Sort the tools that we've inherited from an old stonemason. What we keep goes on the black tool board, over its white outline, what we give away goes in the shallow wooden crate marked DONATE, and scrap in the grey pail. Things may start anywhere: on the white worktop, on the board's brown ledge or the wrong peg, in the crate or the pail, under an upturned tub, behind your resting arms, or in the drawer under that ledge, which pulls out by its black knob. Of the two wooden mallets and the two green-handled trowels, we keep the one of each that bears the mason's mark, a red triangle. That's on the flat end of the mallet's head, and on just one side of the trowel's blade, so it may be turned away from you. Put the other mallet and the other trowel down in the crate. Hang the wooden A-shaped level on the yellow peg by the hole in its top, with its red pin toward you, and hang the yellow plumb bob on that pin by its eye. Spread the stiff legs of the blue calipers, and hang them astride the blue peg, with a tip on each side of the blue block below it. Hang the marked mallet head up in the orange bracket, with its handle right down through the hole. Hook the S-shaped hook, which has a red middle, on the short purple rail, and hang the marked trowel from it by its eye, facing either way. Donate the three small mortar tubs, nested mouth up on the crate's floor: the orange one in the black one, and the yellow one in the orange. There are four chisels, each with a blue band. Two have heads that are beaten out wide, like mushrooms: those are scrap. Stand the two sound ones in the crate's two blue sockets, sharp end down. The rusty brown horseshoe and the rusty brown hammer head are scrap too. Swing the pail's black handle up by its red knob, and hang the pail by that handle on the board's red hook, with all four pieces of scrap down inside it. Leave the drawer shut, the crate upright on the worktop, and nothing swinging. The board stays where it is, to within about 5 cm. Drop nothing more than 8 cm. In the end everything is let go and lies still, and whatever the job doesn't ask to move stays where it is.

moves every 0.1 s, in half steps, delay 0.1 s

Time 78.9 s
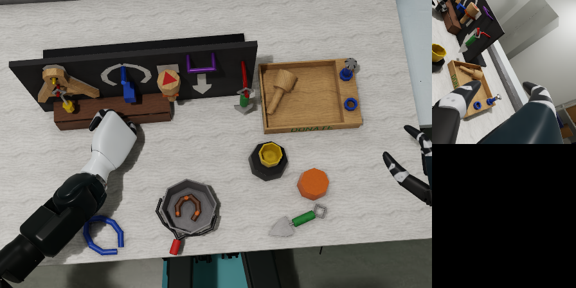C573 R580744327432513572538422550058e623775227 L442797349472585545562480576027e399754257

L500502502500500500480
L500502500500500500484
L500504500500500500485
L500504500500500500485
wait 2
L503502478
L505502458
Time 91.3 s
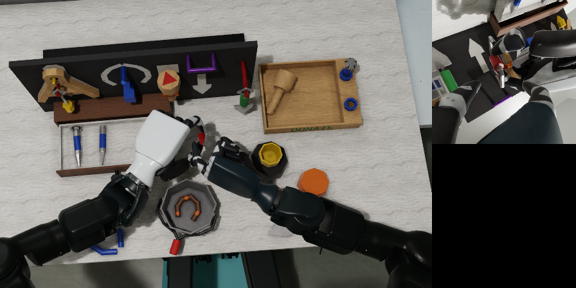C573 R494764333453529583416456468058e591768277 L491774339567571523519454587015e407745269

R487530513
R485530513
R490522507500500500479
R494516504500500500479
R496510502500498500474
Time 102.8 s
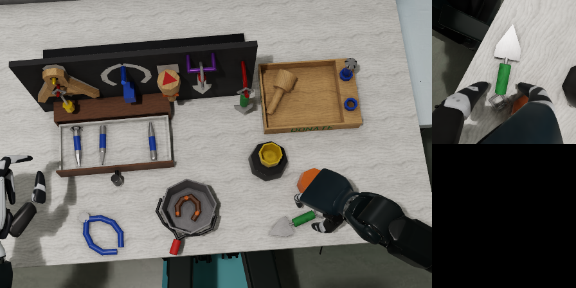C573 R546797303479597487443499582041e618758263 L416747316566535566459443571023e375730215

R494526496
R496526498
R496522496500498502489
R496516494500498500489
R498512494500500500481
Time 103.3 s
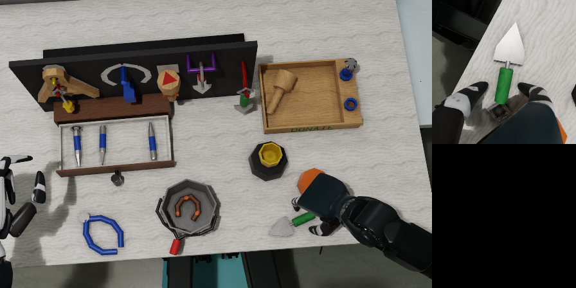C573 R545803302479597486443499582036e617761261 L416747316566535566459443571023e375730215

R498508496500500500486
R498506498500500500476
R498504500502500500482
R498502500502500500487
R498502500500500500487
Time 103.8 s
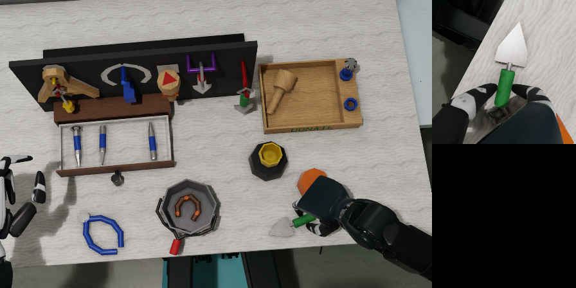C573 R545804301479597486443499582017e617761260 L416747316566535566459443571024e375730215

R498502500500500500487
hold
R496480494496500508490
R495456486489502515490
R494436476480508533490
R494428468471514548490
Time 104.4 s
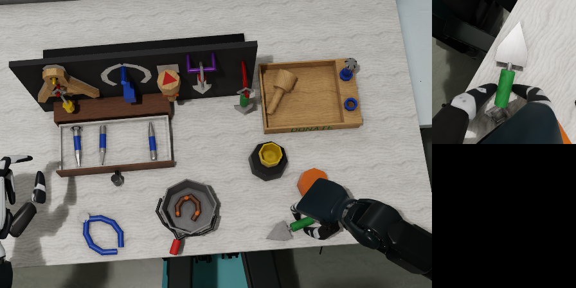C573 R542797297466591477444500583017e619761258 L416747316566535566459443571024e375730215

R496436468465516554490
R496450470461516552490
R491460479461518554490
R485464483460518556490
R481470491458516556490
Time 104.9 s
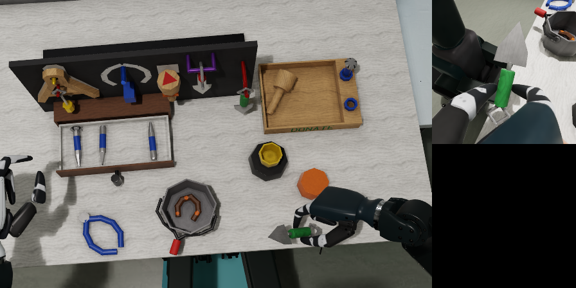C573 R539782291429559461453502588017e622764249 L416747316566535566459443571024e375730215

R474474494458514558490
R472476506460516558490
R469478510460516560490
R469480520460516560490
R468482526460516560490
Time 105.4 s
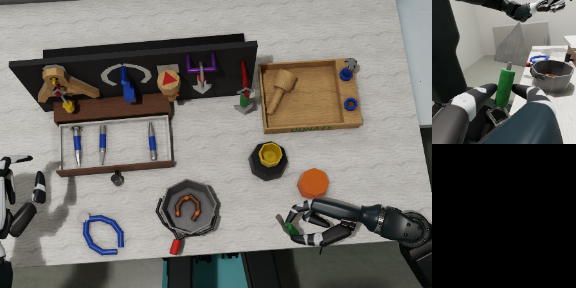C573 R533775291408503460461512591017e616777242 L416747316566535566459443571024e375730215

R470482532462514558490
R472482536465512554490
R478484533473510542490
R484486529480508533490
R493490518489506519490
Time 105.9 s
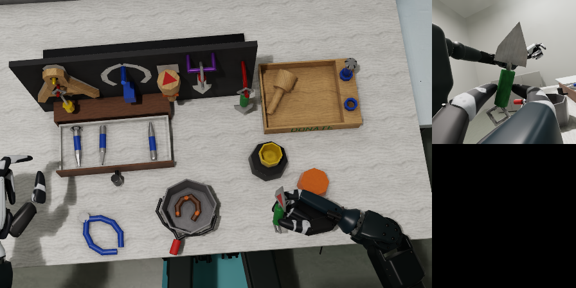C573 R527770299415454476463523590017e602790238 L416747316566535566459443571024e375730215

R498494508498504508490
R500496502
R502496504
R502496504
R502496502
R502496502
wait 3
R496498498511494485490
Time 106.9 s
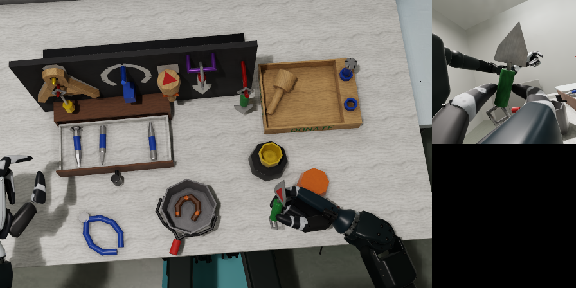C573 R526770300416451479463524590017e600790239 L416747316566535566459443571024e375730215

R492498496522490471490
R490494499537486456490
R488490499545482449490
R486486505551480447490
R483482509553480449490
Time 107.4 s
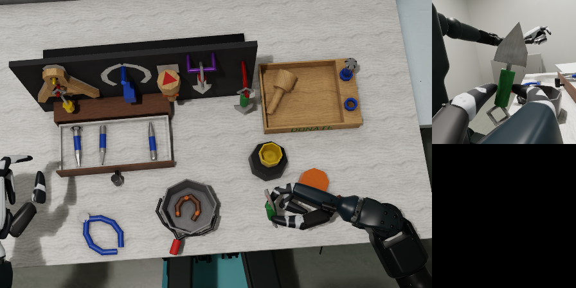C573 R523771300409490461460511591017e605782249 L416747316566535566459443571024e375730215

R481480513555482451490
R479478515555482453490
R477478519557480455490
R477478523559480456490
R474476526561480458490
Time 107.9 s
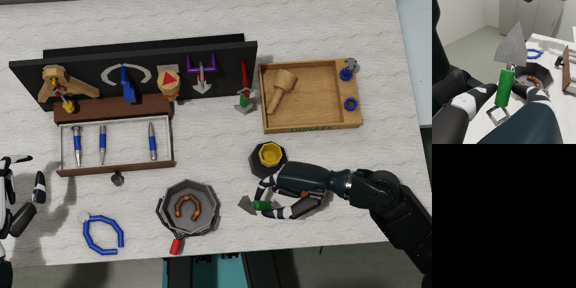C573 R518770303420540456449492585017e607769264 L416747316566535566459443571024e375730215

R472474526561480458490
R470476530561480460490
R468476530561478462490
R466478534560478464490
R466478534560476464490
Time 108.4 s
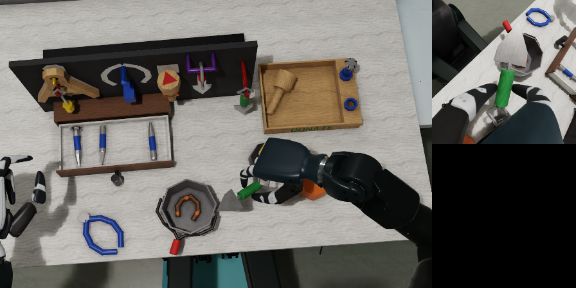C573 R513768311451585481429474565017e600753280 L416747316566535566459443571024e375730215

R466480536560476464490
R464482538560478464490
R463484540560478466490e455438539
R463486540560476466490e456442535
R467486546562476466490
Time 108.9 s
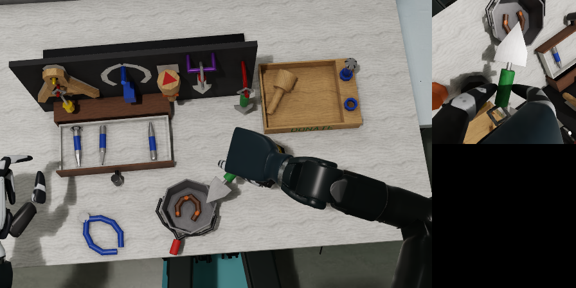C573 R506767322481596522411473537017e590742290 L416747316566535566459443571024e375730215

R465488548562476466490
R465496546560476468490
R465498548558478468490
R469502552558480468490e461464518
R469506554558480468490e461460516
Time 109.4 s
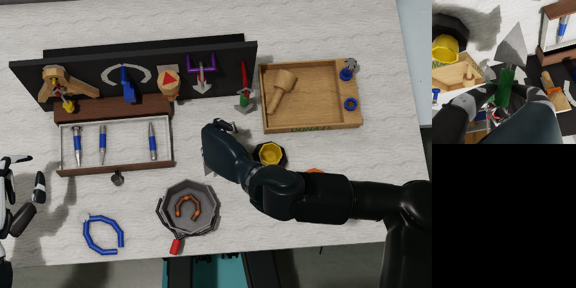C573 R500767335498574567401489509017e581736294 L416747316566535566459443571024e375730215

R474502560560480468490
R474500566560480468490
R476508561554482471490
R481516555548484473490e463492508
R487520547529490482490e470492506
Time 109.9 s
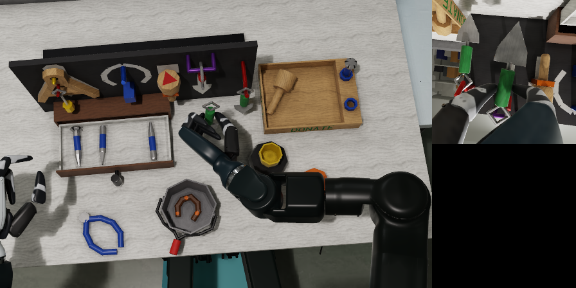C573 R495767349499536593401513494017e574733296 L416747316566535566459443571024e375730215

R489516545517496489490
R492500530508500499490
R495500510
hold
hold
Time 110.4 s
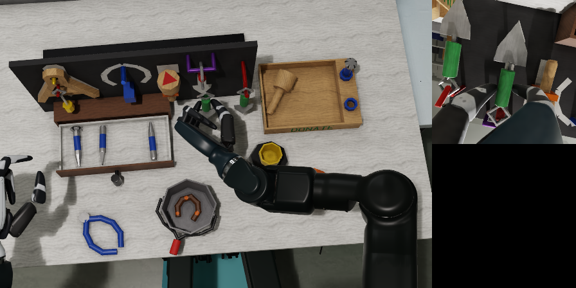C573 R493770356498526596402520492017e569733297 L416747316566535566459443571024e375730215

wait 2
R496502508
R493504514
R493504516
R495504514
R497504512
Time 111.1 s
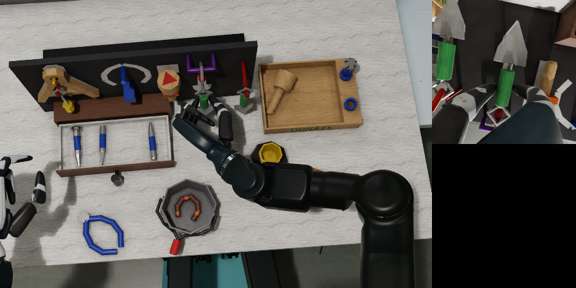C573 R492771358498527596402519492017e568733297 L416747316566535566459443571024e375730215

R497506510
R499506512
R499508512
R499508512
R499510512
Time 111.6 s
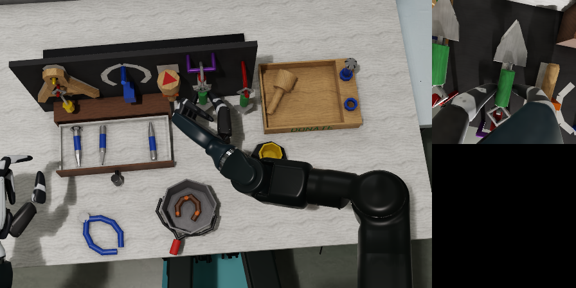C573 R492772361498526596402519492017e567734297 L416747316566535566459443571024e375730215

R499512512
R499514512500498498490
R499516512
R499514514502498500490
R499516512
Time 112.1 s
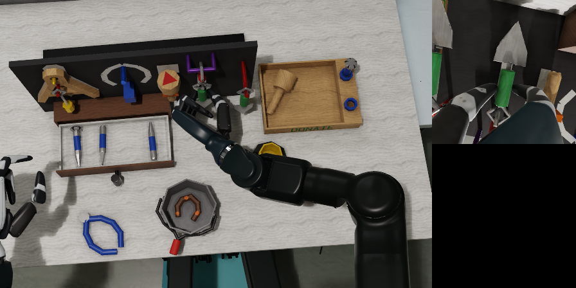C573 R491774364496526597402520491017e565735297 L416747316566535566459443571024e375730215

R501518508500498500490
R500514504
R502506502
hold
hold
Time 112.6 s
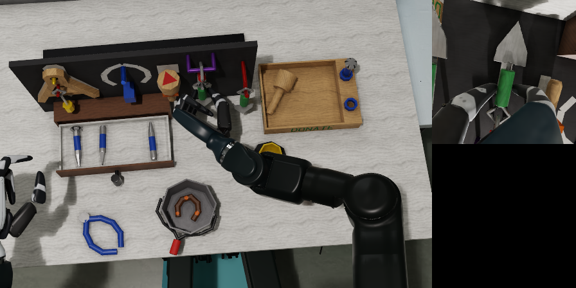C573 R491777365495526596402519490017e565737297 L416747316566535566459443571024e375730215

hold
R500500498500500498514
R498500496500500498513
R498498496500500500523
R496498496500500500517
R498500498500500500510
R500500498500500500505
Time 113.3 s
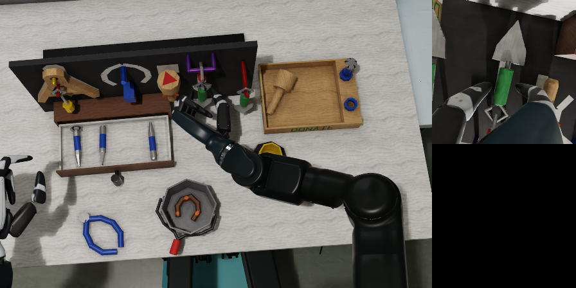C573 R490777364495526596402519489032e565737297 L416747316566535566459443571024e375730215

R501490492
R501480486
R503466478
R508454474
R507446456510506505500
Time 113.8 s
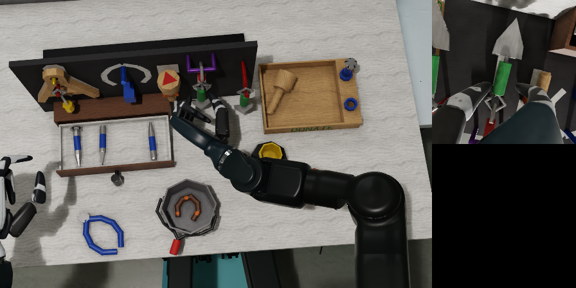C573 R490774360494527596403520488032e566736297 L416747316566535566459443571024e375730215

R509442444517512511500
R542468442525516518510
R577492451531518522510
R598526478521518517507
R596544502511516513505
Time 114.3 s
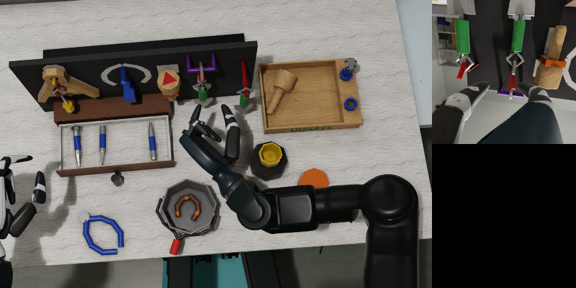C573 R498762349502504600400507502038e572738295 L416747316566535566459443571024e375730215

R577534517507514508500
R561528520506512504500
R535518512504508502500e521532485
R518510505e513522489
R508508501
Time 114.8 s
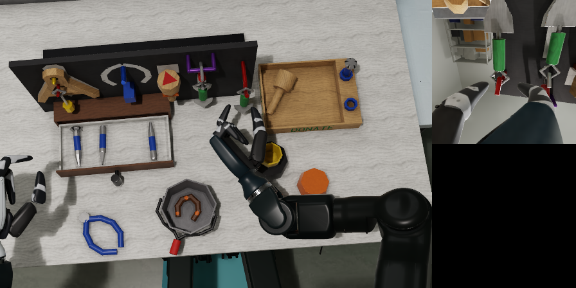C573 R511767351510497599401500510039e580746292 L416747316566535566459443571024e375730215

R506506500
R504500502
hold
hold
hold
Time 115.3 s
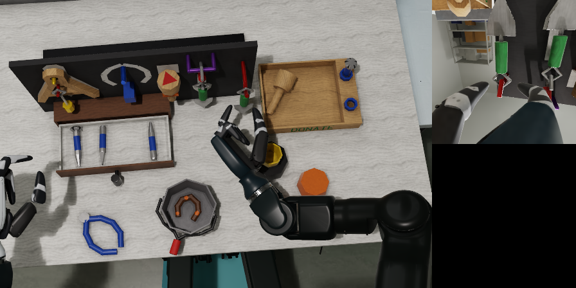C573 R511767351511498599401500511040e581748291 L416747316566535566459443571024e375730215

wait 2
R503512514
R504524528
R506530532
R502530526
R499528522e495534488
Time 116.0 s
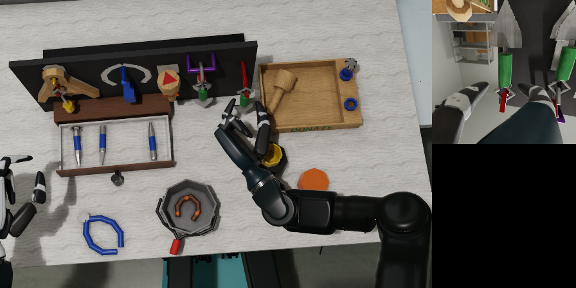C573 R513772357511498599401501511040e581750290 L416747316566535566459443571024e375730215

R499528520e495538486
R503526512496502502489
R506520504496502500489
R502506502498500500481
R502502506500498500486e504516492
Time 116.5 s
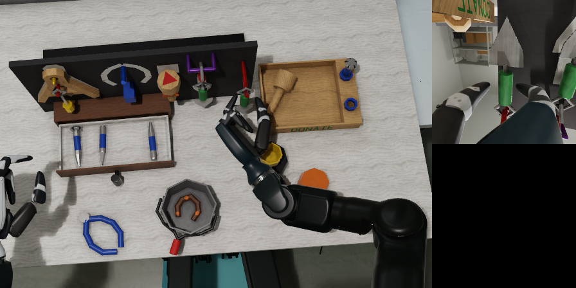C573 R513775360511498599401501511030e580754289 L416747316566535566459443571024e375730215

R502500506500500502477e505518490
R504506502500502502483
R504510498498502500489
R504508498498500500489
R502508498498500500489
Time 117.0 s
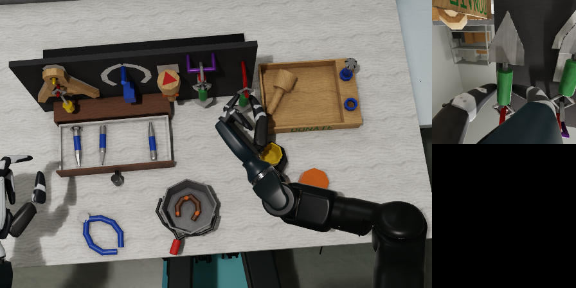C573 R513774361510497599401500510015e580756288 L416747316566535566459443571024e375730215

R504508498
R502506498
R502508498
R502506500
R502506500
R502506500
R502506500
R502506500
R502504500
R502504500
R502504500
R502504500
R502504500
R502504500
R502504500
R502504500
R502494498
R500486496
R501480490
R501474488
R501468486
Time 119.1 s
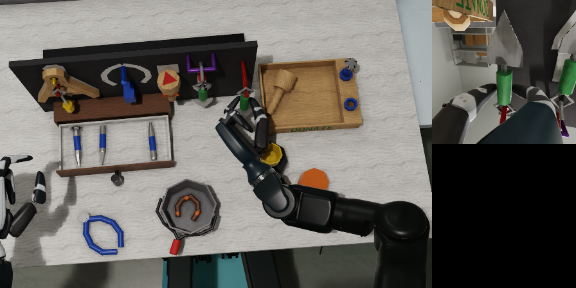C573 R513774359511500599401500511015e581756288 L416747316566535566459443571024e375730215

R499464486506498502490e512496497
R497460486508498502490e512496497
R497460484506498504490
R497458482506498504490
R497456482508498504490
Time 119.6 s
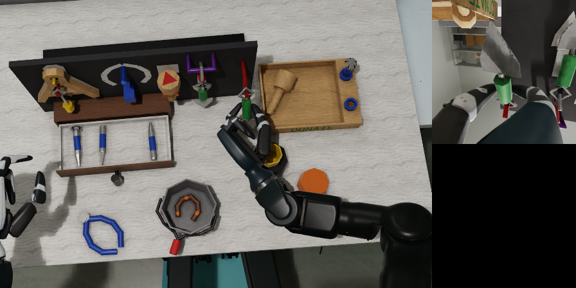C573 R514772355511501599401502511015e585755287 L416747316566535566459443571024e375730215

R505456476506500506490
R512458473503504508490
R554460495489518519490
R593466522474530530490
R633468546466546534490
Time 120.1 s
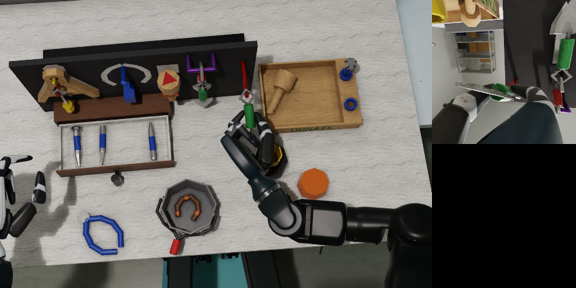C573 R516767350512515598401491514014e589753286 L416747316566535566459443571025e375730215

R670476565460558532490
R699482579458572527490
R723476590462580524490e553462489
R705472583464576526495e540460495
R599470554466548536500
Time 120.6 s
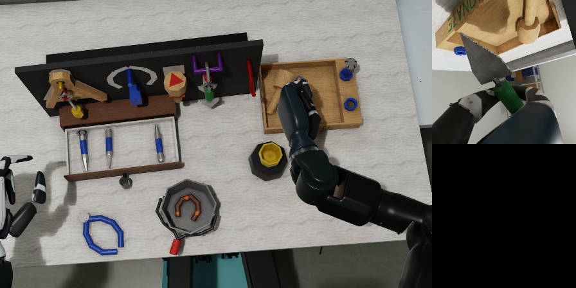C573 R552772362542562566424484563000e594747286 L416747316566535566459443571025e375730215

R553474545468544538500
R541472547468546536500
R518486535466544538500
R504494530466544538500e442448536
R483510515466544538500e432454534
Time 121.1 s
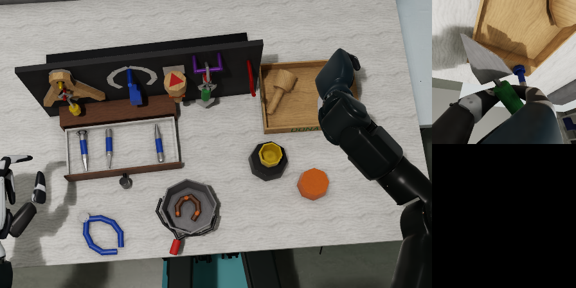C573 R563779366533593518459497591000e588741290 L416747316566535566459443571025e375730215

R473512510466544534500
R452522495468540532500
R439530484470536532500
R437526482476524525500
R447518487483518517500
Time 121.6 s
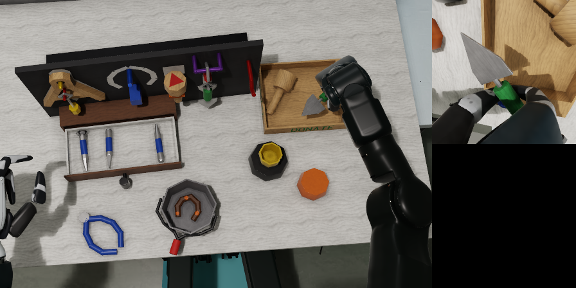C573 R558791361507598480489521597000e575737295 L416747316566535566459443571025e375730215

R462498498496508508500
R476484506e490484503
R485478511e498484504
R497476516506500498500
R499474518508502499500
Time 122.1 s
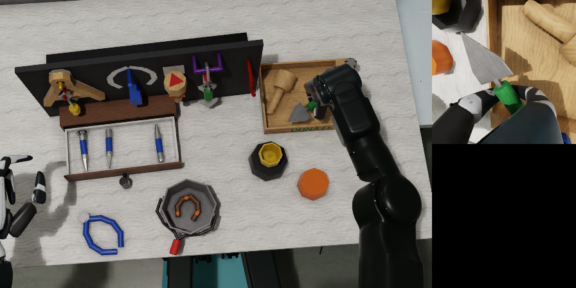C573 R553794359502596474491526596000e570737296 L416747316566535566459443571025e375730215

R495474516508500499500
R491482509
R496490506
R500496504
hold
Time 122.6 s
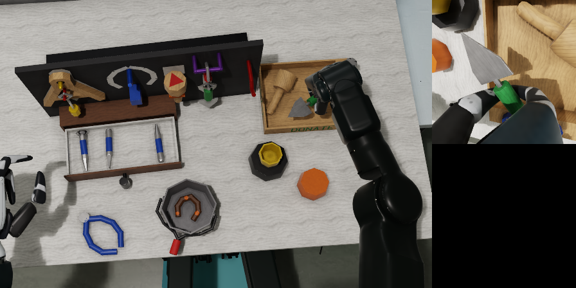C573 R553791361503597477491523597000e570736296 L416747316566535566459443571025e375730215

hold
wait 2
R494506498500516504500
R490512497499532508500
R486518493497540510500
R485524489495542510500
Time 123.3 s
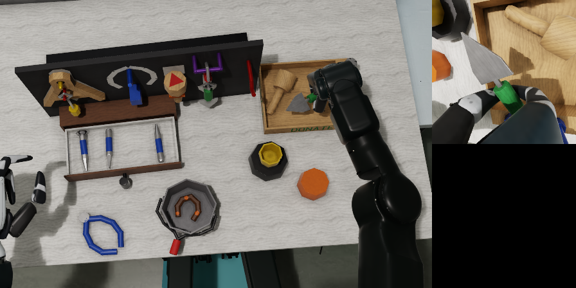C573 R552791362496598479506522597000e570737296 L416747316566535566459443571025e375730215

R483524489497542510500
R483524491497542510500
R487528491498530508500
R489530491496520506500
R487536487496510508500
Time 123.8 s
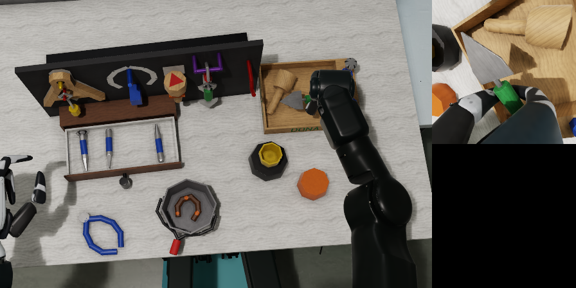C573 R550795362482597484537522590000e567741295 L416747316566535566459443571025e375730215

R487540485494504506500
R493540488
R498534494
R496520496
R498510496
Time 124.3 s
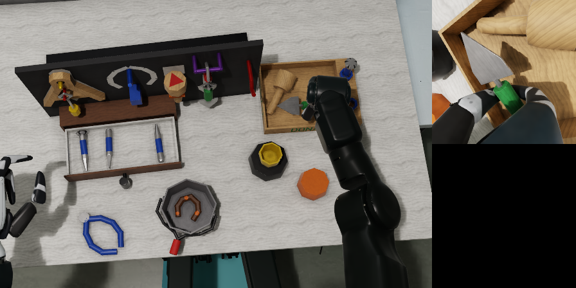C573 R549801360480596482539525589000e564745295 L416747316566535566459443571025e375730215

R498504498500500500515
R500500500500500500515
R502498500500500502526
R504496502498500500520
R504498502498500500512
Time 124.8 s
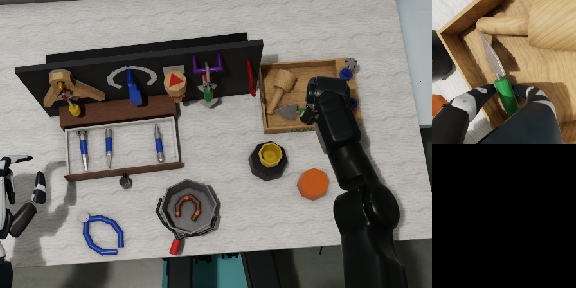C573 R549801360480596481538525589023e563745295 L416747316566535566459443571025e375730215

R500498502500500500505
hold
hold
R500502496
R500502496
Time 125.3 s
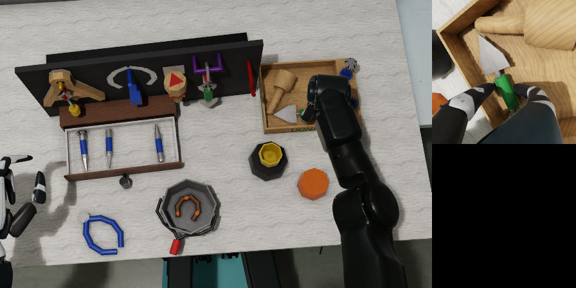C573 R549801361480596482538524589024e563744295 L416747316566535566459443571025e375730215

hold
R502504496
R500504498
hold
hold
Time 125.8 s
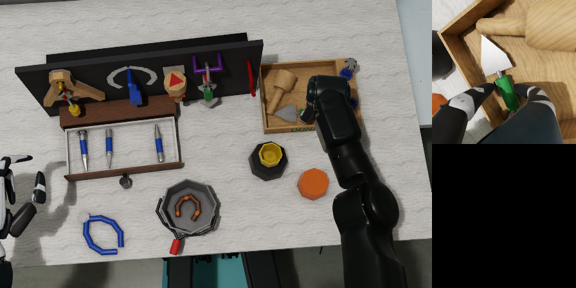C573 R549801361480596482538525589024e563745295 L416747316566535566459443571025e375730215

hold
hold
R500488502502494500500
R500476504504488498500
R502458506508480497500
R503446508510476497500
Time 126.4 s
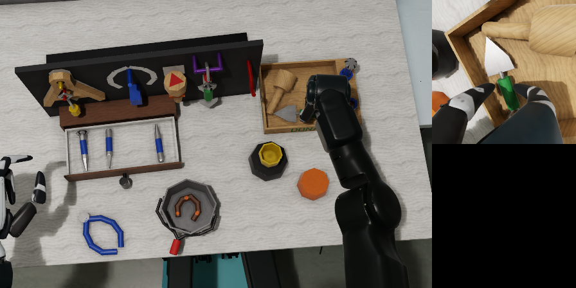C573 R547797361481597482531523592024e566745295 L416747316566535566459443571025e375730215

R494436508513474511506
R484432505515472523506
R477438481516470539523
R475452454515472547522
R481482427513474549530
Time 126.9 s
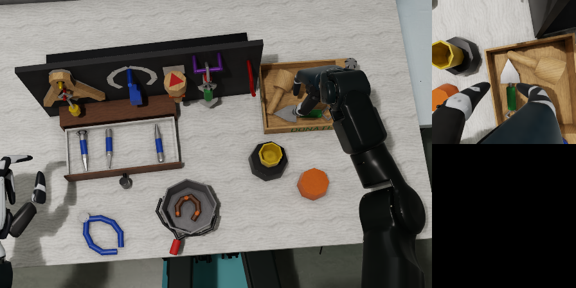C573 R538780359461591488501513599043e578748291 L416747316566535566459443571025e375730215

R484504407511474547522
R488526407507478541514e579582429
R489536415506482534506e569568430
R502538436505488522500
R503534452503490516500
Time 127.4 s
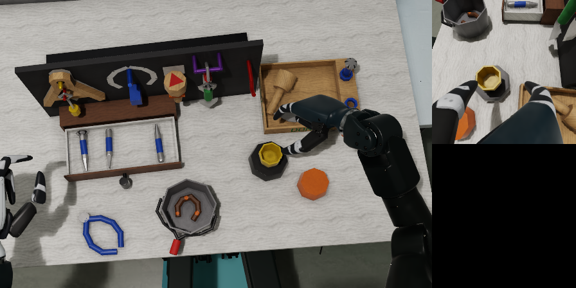C573 R531780339434574485478501598064e592763279 L416747316566535566459443571025e375730215

R502522474501496508500
R503514490e513504489
R502506500e510496497
R506502502
R504498502
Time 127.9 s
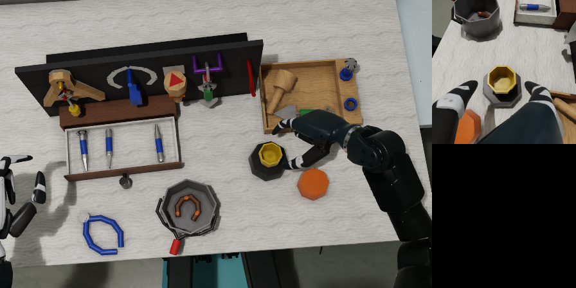C573 R531783336432571484476500597064e595767275 L416747316566535566459443571025e375730215

hold
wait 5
R492516498
R484534497
R482544493
R481548489
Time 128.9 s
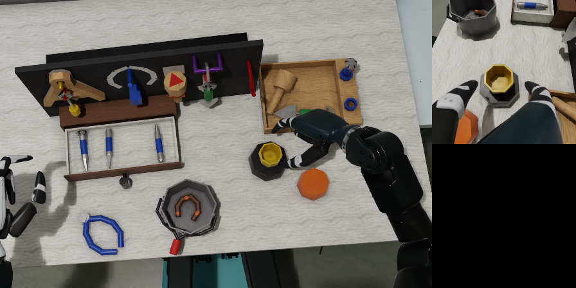C573 R530786337432571485477498597064e595768274 L416747316566535566459443571025e375730215

R485542491e497512492
R484538493e498510494
R491524491498498500489
R495512492498500502489
R495506490498498502480
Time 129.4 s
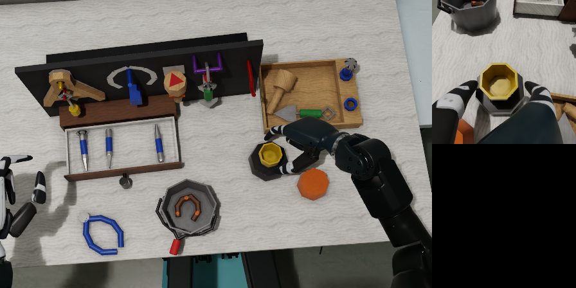C573 R528792336432572485477499597062e594771273 L416747316566535566459443571025e375730215

R495504492498498500485
R496502494500500500460
R496502494500500500460
R496504494498498500461
R498504498498500500461
